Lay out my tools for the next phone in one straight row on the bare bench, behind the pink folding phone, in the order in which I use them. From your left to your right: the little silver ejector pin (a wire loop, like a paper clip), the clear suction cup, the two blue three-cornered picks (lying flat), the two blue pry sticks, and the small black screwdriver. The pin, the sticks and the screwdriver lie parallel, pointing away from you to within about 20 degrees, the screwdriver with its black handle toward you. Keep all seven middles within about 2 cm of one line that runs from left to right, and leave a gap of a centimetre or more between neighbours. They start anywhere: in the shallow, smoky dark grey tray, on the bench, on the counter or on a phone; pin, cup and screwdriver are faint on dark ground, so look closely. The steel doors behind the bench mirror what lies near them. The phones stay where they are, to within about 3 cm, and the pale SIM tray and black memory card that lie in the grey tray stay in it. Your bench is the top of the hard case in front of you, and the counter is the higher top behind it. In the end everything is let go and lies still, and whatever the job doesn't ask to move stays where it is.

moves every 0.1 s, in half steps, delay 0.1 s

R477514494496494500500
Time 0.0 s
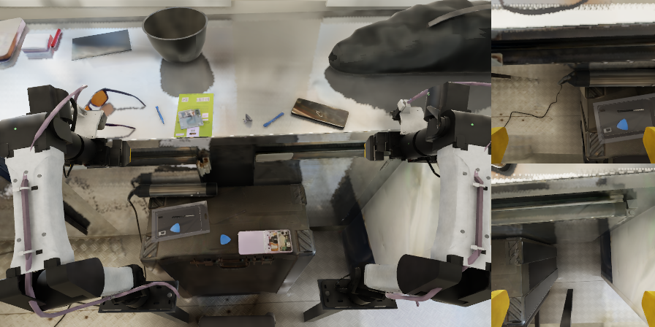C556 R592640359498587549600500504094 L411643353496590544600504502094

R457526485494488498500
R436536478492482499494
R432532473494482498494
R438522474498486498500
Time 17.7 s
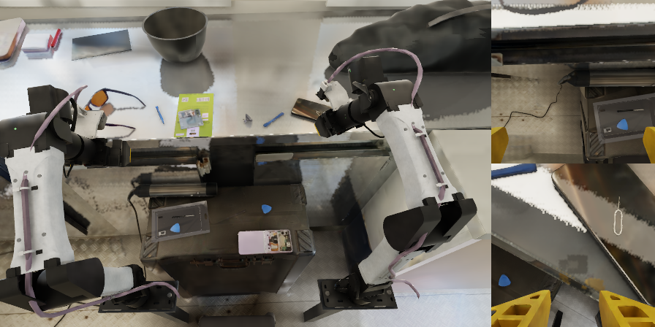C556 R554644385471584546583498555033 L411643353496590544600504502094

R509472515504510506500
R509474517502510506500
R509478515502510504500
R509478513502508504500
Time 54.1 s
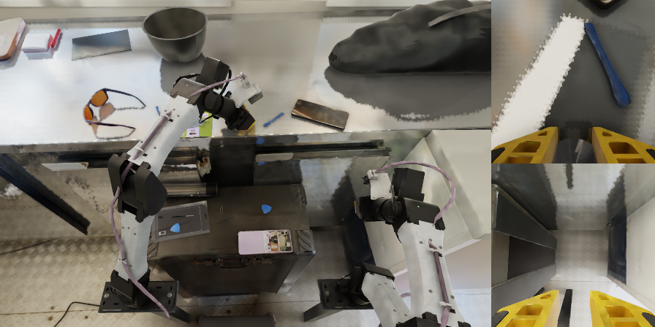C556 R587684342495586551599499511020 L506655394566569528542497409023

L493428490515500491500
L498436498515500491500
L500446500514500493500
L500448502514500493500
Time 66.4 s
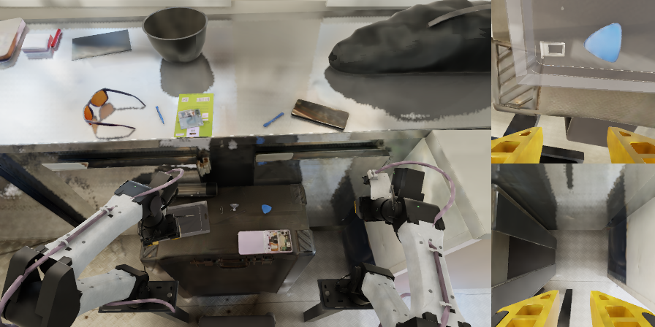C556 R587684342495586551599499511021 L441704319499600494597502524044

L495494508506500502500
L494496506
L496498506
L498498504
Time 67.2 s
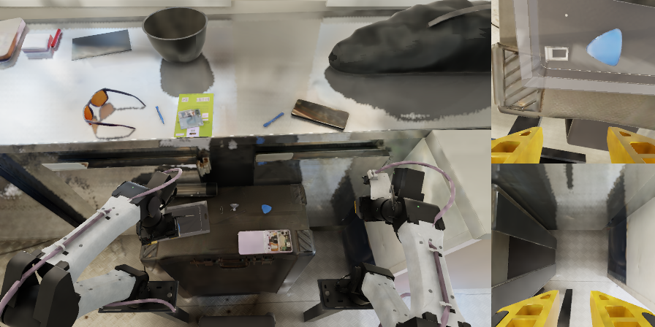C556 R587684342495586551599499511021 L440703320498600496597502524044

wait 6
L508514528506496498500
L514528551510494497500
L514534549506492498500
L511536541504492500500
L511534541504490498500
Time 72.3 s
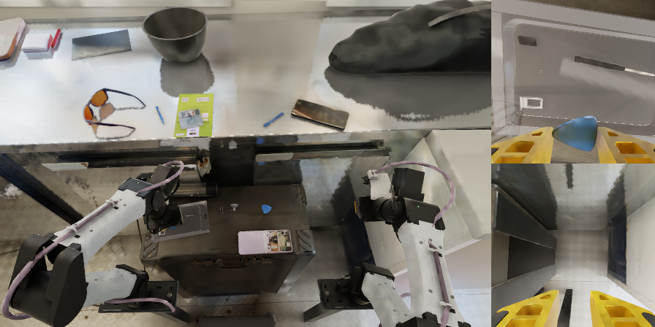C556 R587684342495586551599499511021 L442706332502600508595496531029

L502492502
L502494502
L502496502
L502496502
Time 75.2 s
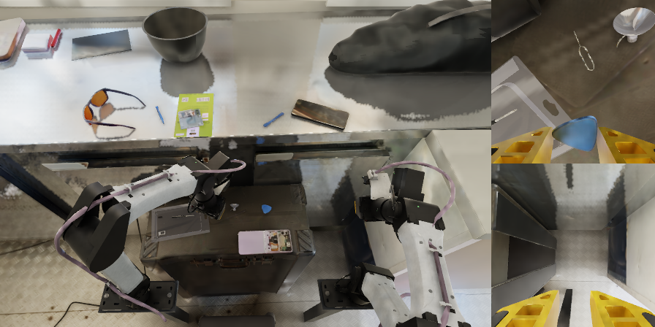C556 R587684342495586551599499511021 L475703340502600505589500455029

L553514512497554510500
L553514512497554510500
L553514512497554508500
L555516512497554508500
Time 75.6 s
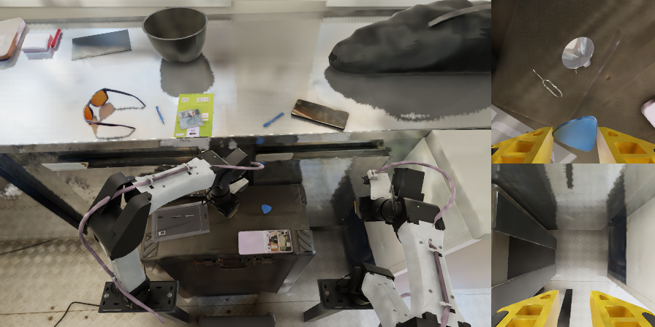C556 R587684342495586551599499511021 L485703343501600504575502434029

L555516512495556508500
L555518512495556508500
L555524514496552506500
L555532516496548504500
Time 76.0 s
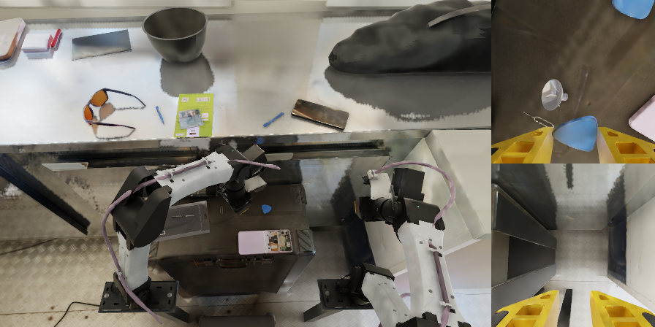C556 R587684342495586551599499511021 L494703346500600503555502417029

L535530508496534504500
L524540504496526506500
L518544503496520506500
L520546505496516506500
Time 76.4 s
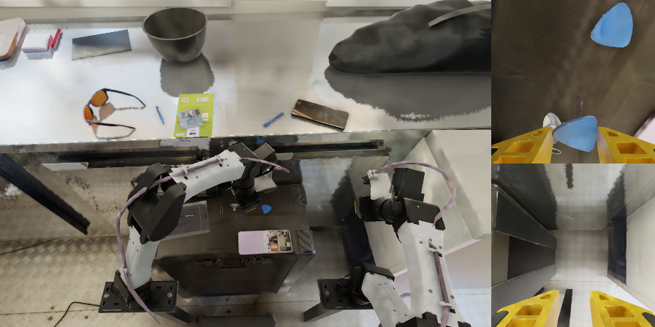C556 R587684342495586551599499511021 L500706349500600503542503409029

L516544503496512504500
L514540503498510504500
L510536499498508504500
L508536499498506504500
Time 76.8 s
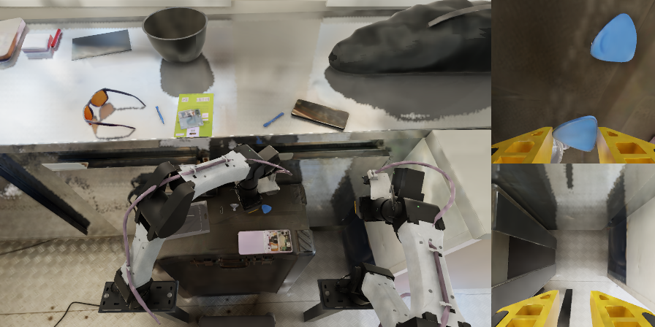C556 R587684342495586551599499511021 L502710350499600502537502407029

L506538500496504504500
L506540500496504504500
L506540500496504504500
L506534498498504504500
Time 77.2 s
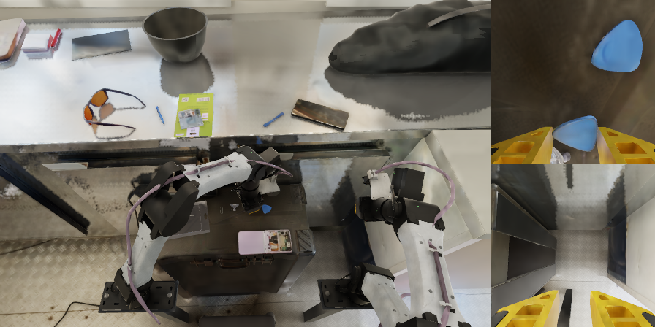C556 R587684342495586551599499511021 L503712350499600501537502407029

L504526498
L504522496
L502522496
L502522496
L502522496
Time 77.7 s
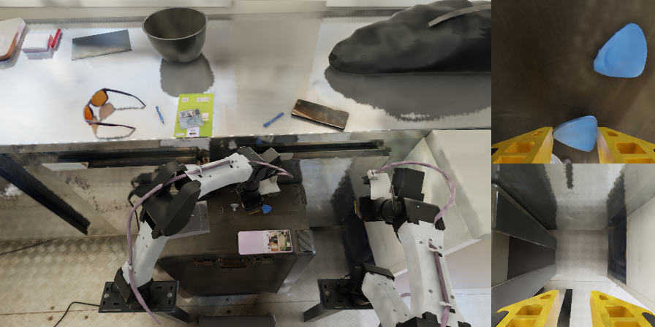C556 R587684342495586551599499511021 L503714350499600502537502407029

L500520494
L500512496
L498506498
L498504498
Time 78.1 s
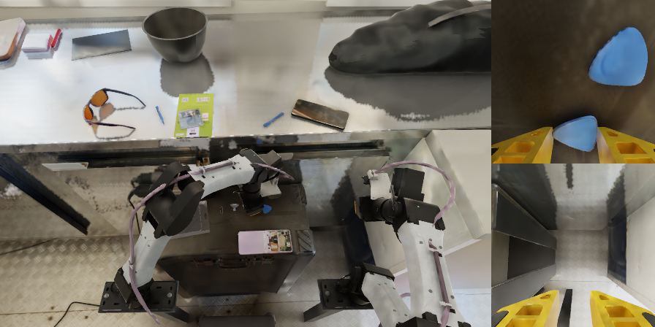C556 R587684342495586551599499511021 L504716350498600501535502406029

L498504498
L498502498
L498502498
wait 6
L498502498498500500516
L498502498498500500516
L498502498498500500509
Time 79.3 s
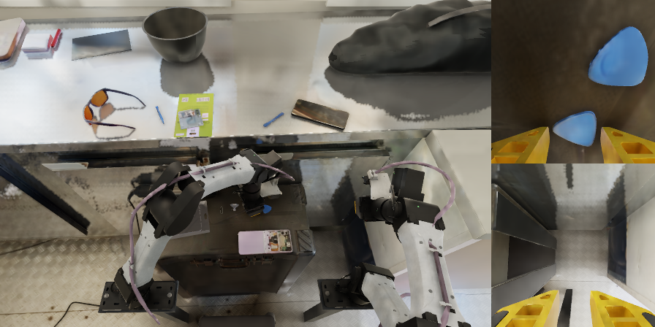C556 R587684342495586551599499511021 L504716350498600501535501406039

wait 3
L500484504504500498500
L504468506506500494500
L509448509509500489500
L513426513513500485500
L509406509515500483500
L502392504515500483500
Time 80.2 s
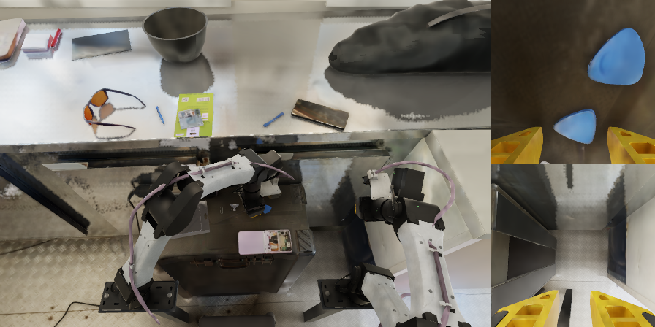C556 R587684342495586551599499511021 L504714350499600502535502406044

L502412504513500487500
L502440504509498489500
L502462504506498494500
L502466504506500494500
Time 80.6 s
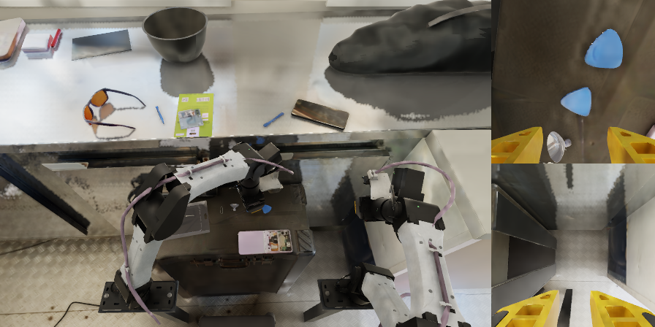C556 R587684342495586551599499511021 L504706350503600505535504406044

L502466506506498494500
L502466506506498494500
L502468506506500494500
L504474506506500496500
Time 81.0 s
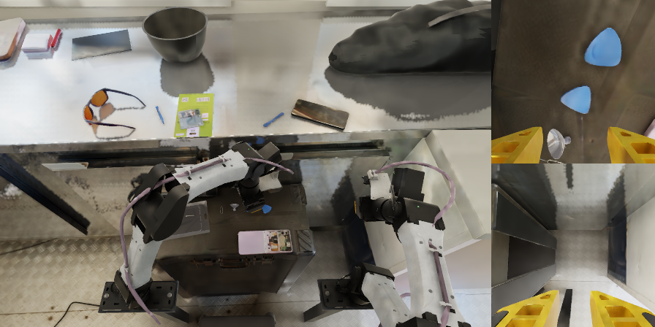C556 R587684342495586551599499511021 L504704350504600506535504406044

L504484504
L502494504
L502496504
L502498502
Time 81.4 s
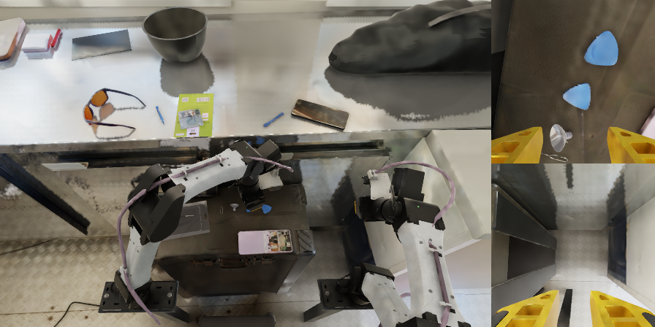C556 R587684342495586551599499511021 L504702350505600507535505406044

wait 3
L502478506501496492500
L505458510503494486500
L509428515506490475500
L511406519508488469500
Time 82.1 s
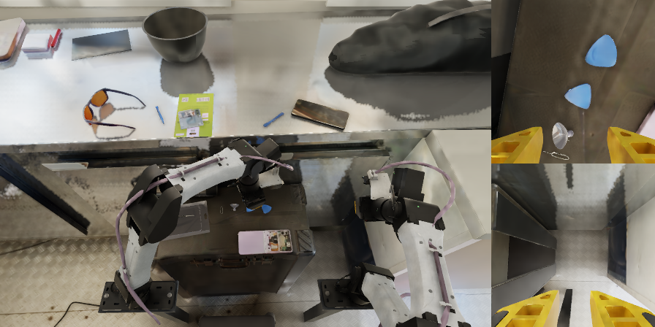C556 R587684342495586551599499511021 L505698351508599509535506407044

L512394521509484463500
L514392521507484461500
L513394519507484461494
L518394521507484461494
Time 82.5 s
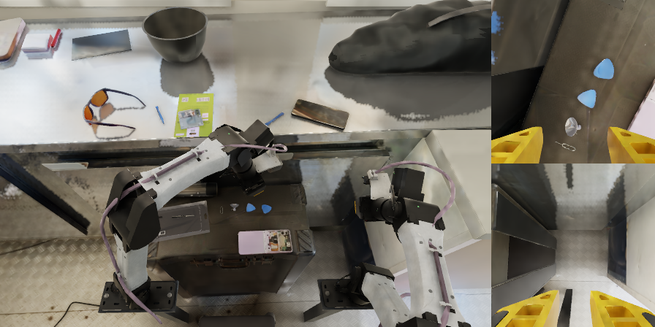C556 R587684342495586551599499511021 L506681355524595518543507410043

L518394521509482461495
L518392523511482461500
L514396527511482461500
L514398533511482463500
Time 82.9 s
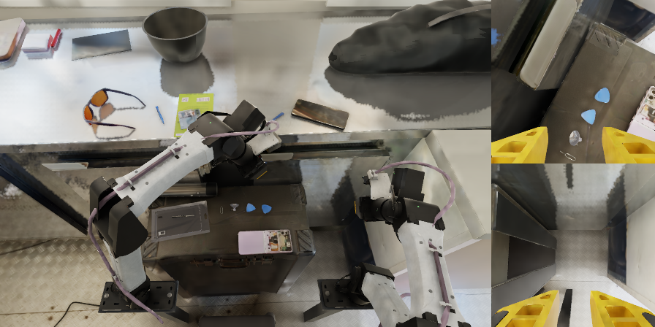C556 R587684342495586551599499511021 L509662360540587529551506414037

L513410545511484463500
L512418557514484465500
L509434568512484467495
L509442574512486469495
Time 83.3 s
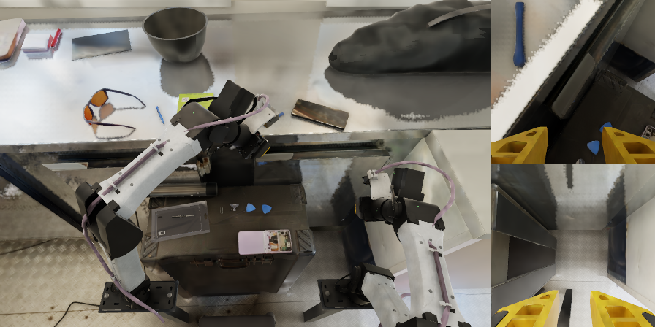C556 R587684342495586551599499511021 L511646369552574543560504420036

L513460569508488475500
L514480563505490480500
L517512543497496490500
L514530527492498497500
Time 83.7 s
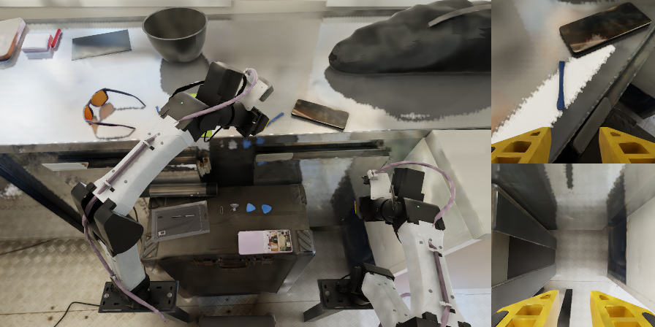C556 R587684342495586551599499511021 L511633379558560555567504425032

L513532517490500499500
L513528513492502499500
L513528511492502499500
L513530511492502501500
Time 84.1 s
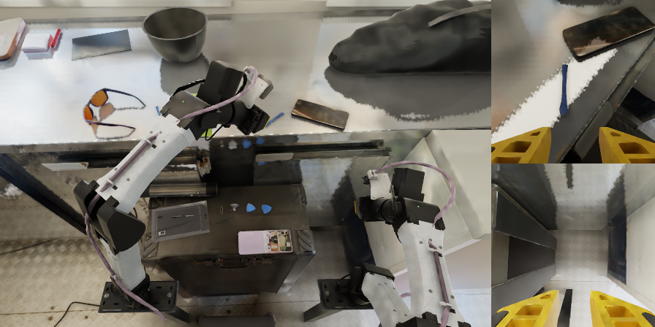C556 R587684342495586551599499511021 L512633380558560555567502426032

L511528511494500500500
L507518508
L502504502
hold
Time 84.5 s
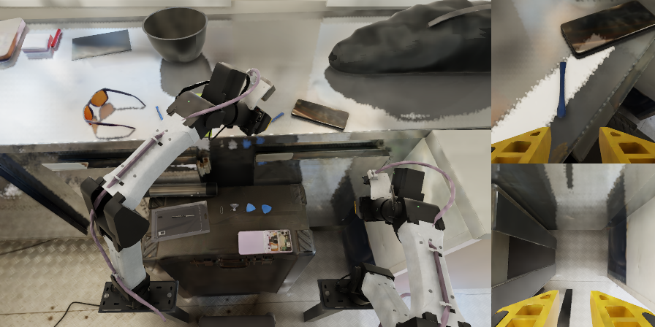C556 R587684342495586551599499511021 L513637382558562553567500426032

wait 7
L498504500
hold
L513522519
L527538538500500498500
L538556555
L527552540
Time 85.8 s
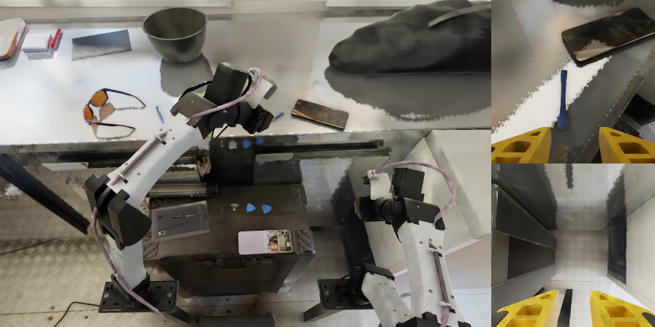C556 R587684342495586551599499511021 L516639385559560554567501426032

L527544538498500500500
L529518540506500496500
L529514540506500496500
L527522538
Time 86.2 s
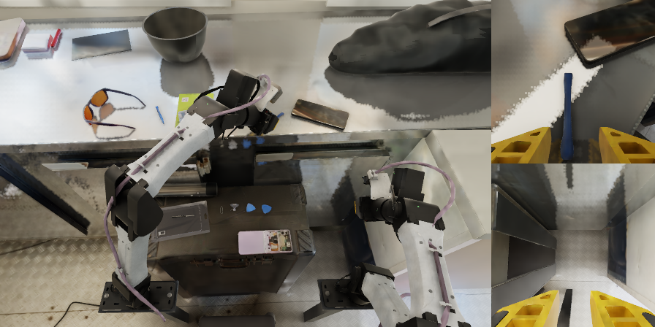C556 R587684342495586551599499511021 L520648392559561553567500426032

L522516533
L516508525
L511502517502498498500
L509502513
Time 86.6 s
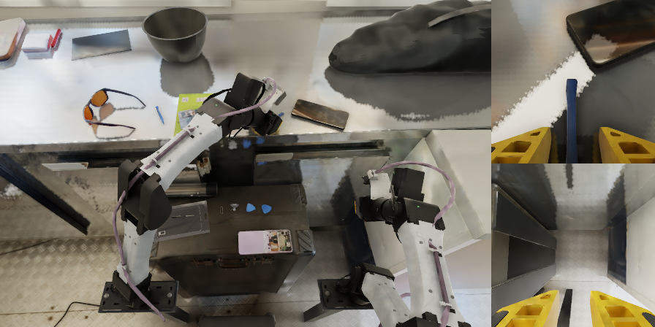C556 R587684342495586551599499511021 L523653395558562553567500426032

L507506512
L507508512500500500500
L507512510
L507516510498500502500
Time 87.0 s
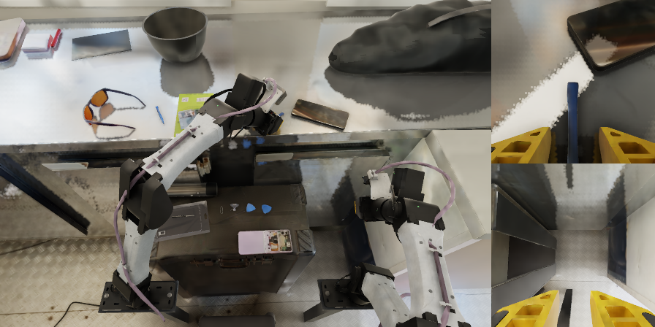C556 R587684342495586551599499511021 L524654396558562553567500426032

L505512508
L505512508
L505510508
L505512508
L505512508
L505512508
L504510506
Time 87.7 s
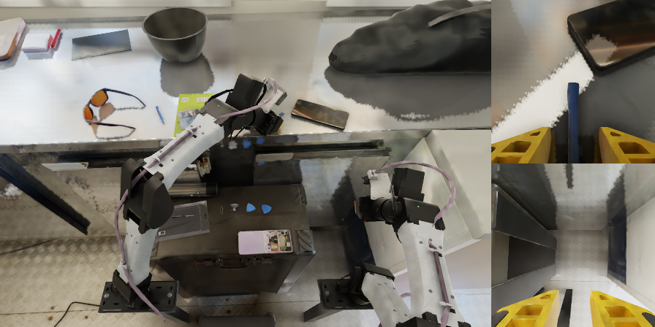C556 R587684342495586551599499511021 L524655397558562553567500426032

L502510504
L500510502
L500510500
L498510500
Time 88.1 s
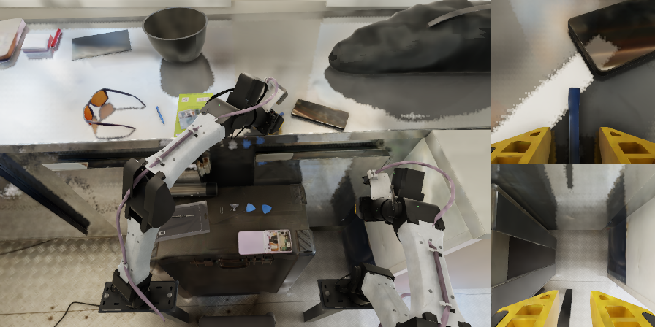C556 R587684342495586551599499511021 L524655398558561553567500426032

L498510500
L498510500
L498508500
L498508500
L500508500
L498508500
L498508500
L498508500
L498508500
L500508500
L498508500498500502468
L498508500498500502468
L502506498498500502490
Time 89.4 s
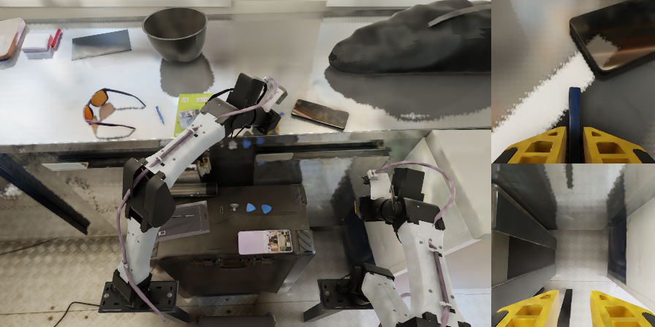C556 R587684342495586551599499511021 L524655398558561553567500426010

L502506498498500502492
L502506498498500502492
L502506500500500500492
L500486496502500498492
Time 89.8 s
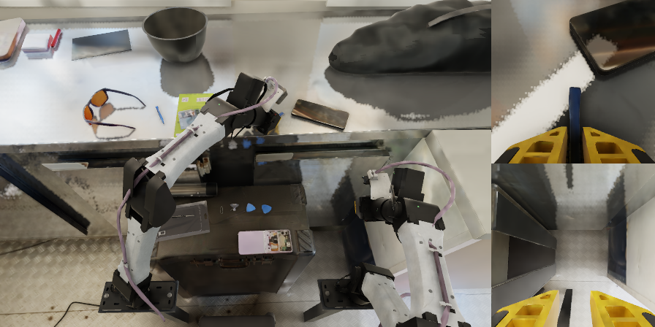C556 R587684342495586551599499511021 L524655398558562553567500426009

L495472492504500498492
L487446481506500496492
L478420471508500493492
L480418473508500493492
L484420479511500491492
L491422487513500489492
L491424487513500489492
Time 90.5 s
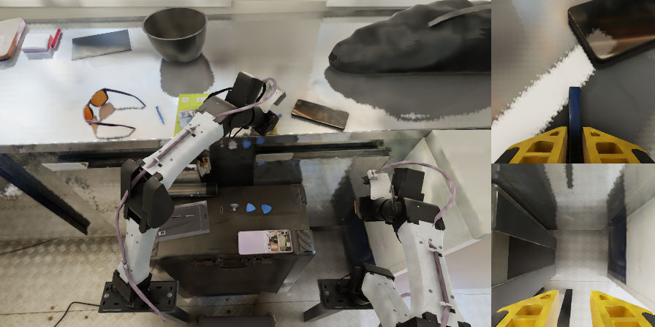C556 R587684342495586551599499511021 L522655396557565551568499426009

L491424489513500489492
L491424489513500489492
L491426489513500489492
L493432488511500491492
L495450492510500493492
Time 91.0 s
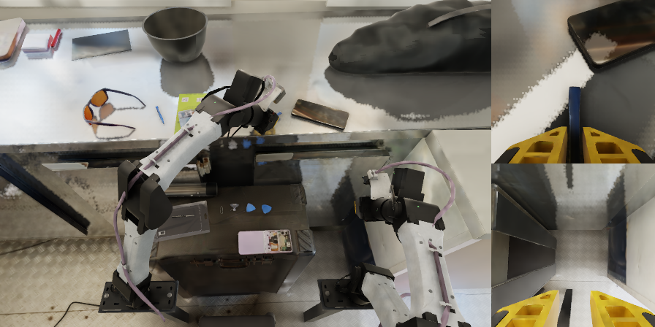C556 R587684342495586551599499511021 L522650395558562553567499426009

L500476498506500496492
L502494502
L504502504
L502504502
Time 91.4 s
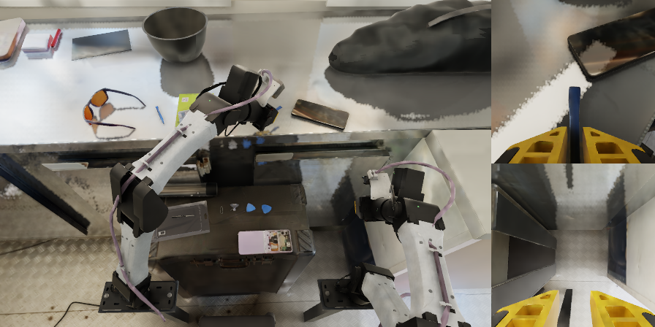C556 R587684342495586551599499511021 L521645394560559555567500426009

L502504502
L502504502
L502506500
L502506500
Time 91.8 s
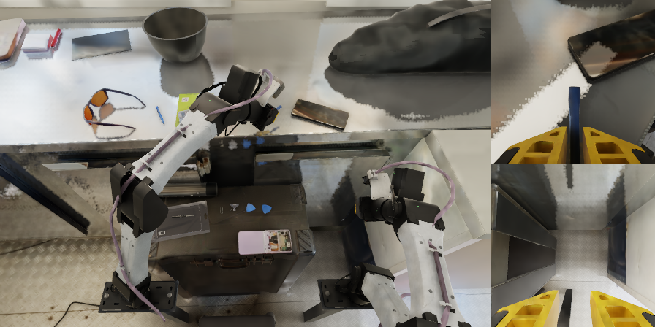C556 R587684342495586551599499511021 L521645394560559555567500426009

L502506500
L502506500
L500506500
L504504474498492502492
L510502447498486502492
L511492425500478500492
L514470411504476498492
L508464415504472498492
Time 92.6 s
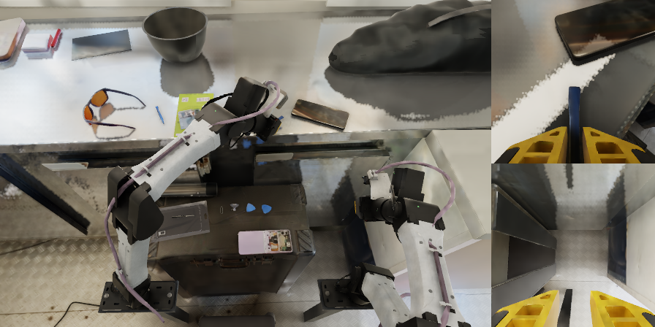C556 R587684342495586551599499511021 L524649386556562556571500429009

L503480424504466498492
L501500430502462500492
L500512438502462500492
L501528452502462500492
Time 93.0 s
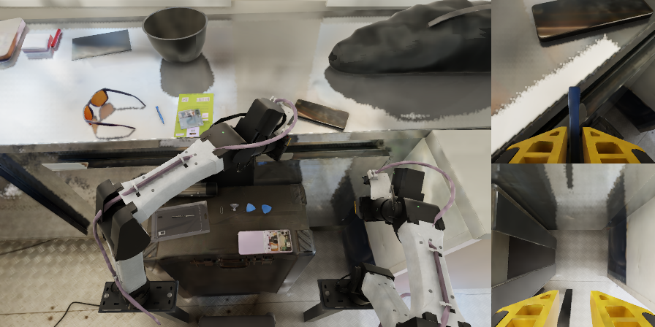C556 R587684342495586551599499511021 L527647371549561562578501438009

L497540460504460498492
L496540470504462498492
L496550478504464500492
L499554486504464498492
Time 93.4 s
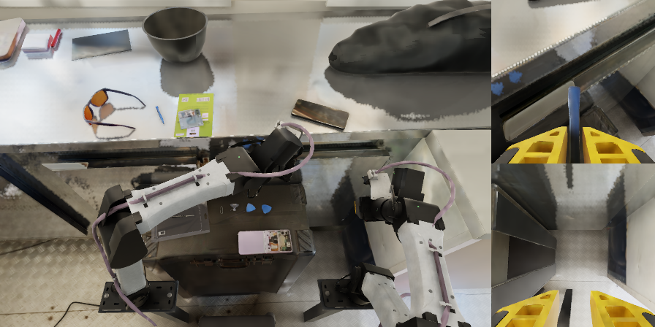C556 R587684342495586551599499511021 L529656363538562568586502449009

L501572488502464500492
L502566494502472502492
L506580494500472504492
L507588491500472506492
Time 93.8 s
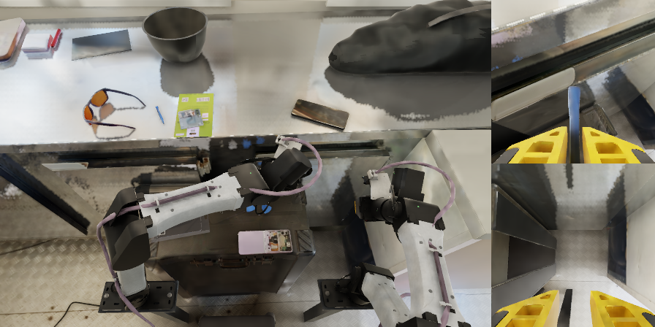C556 R587684342495586551599499511021 L530663360530560574592501461009

L511598487500470506492
L505580490502476506492
L503578492502474504492
L505578492504472502492
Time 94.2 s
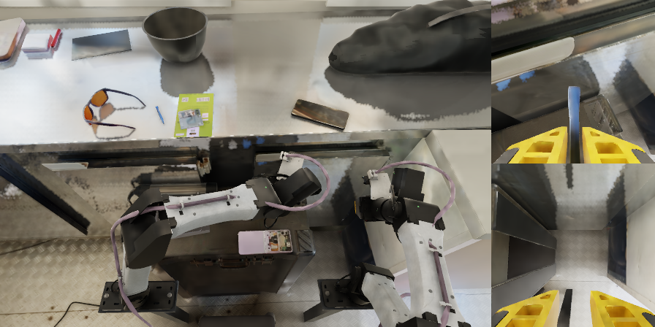C556 R587684342495586551599499511021 L532676358521562576596503471009

L511590487504470502492
L509574489504476504492
L509570491504476502492
L512564493506474500492
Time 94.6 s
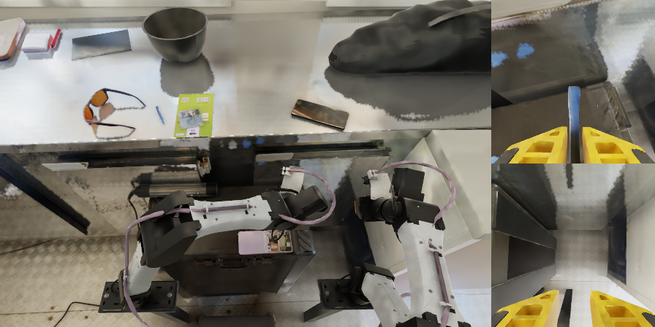C556 R587684342495586551599499511021 L533689356511563577598505482009

L519574491508472497492
L518554493508478497492
L516546497508482497492
L516536503508484495492
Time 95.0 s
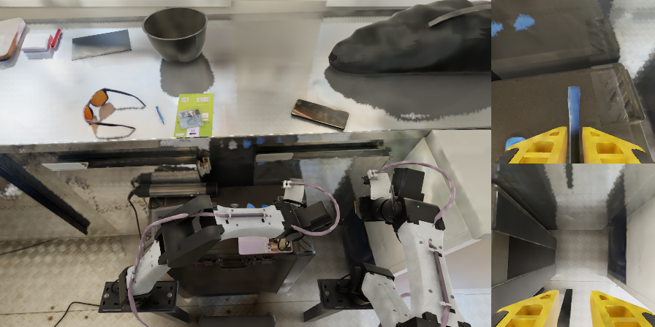C556 R587684342495586551599499511021 L534701353502563578599506492009

L518540503508486495492
L516544499506488500492
L514534499506492502492
L512524501508494501492
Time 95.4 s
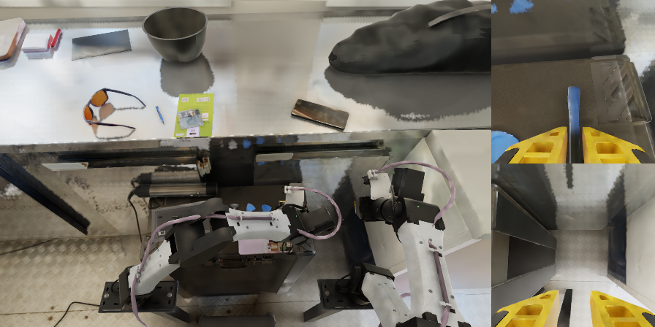C556 R587684342495586551599499511021 L536708354499563578600504498009

L510518501508496501492
L512518503506496502492
L512520501506496502492
L512520503506498502492
